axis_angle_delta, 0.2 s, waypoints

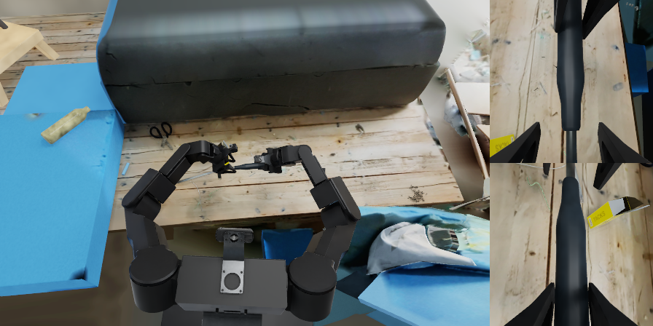R 536 -70 196, 21 62 -75, 92 14 37, 29. L 522 46 200, 9 -67 -74, -99 -14 0, 51. Camera -168 -41 1265, 55 3 -83, 5 -100 0

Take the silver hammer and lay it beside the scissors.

right position: 0.0 0.0 0.0; rotation: 0.26 0.97 -0.01 0.2; gripper: 0.0
left position: 0.1 -0.8 -1.1; rotation: 0.06 0.93 -0.37 0.6; gripper: 5.1
